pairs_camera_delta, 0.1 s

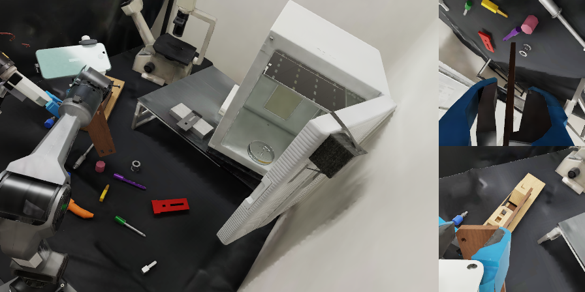R -387 -150 868, -41 -16 90, 89 -28 36, 61. L -429 -75 891, 57 65 50, -42 -30 86, 32. Camera 867, 37 -66 -66

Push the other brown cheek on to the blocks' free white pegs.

R: position x=+1 y=+0 z=+0 grip=-15 | L: position x=+1 y=+0 z=+1 rotation rx=+0.1 ry=+0.0 rz=+0.1 grip=+1
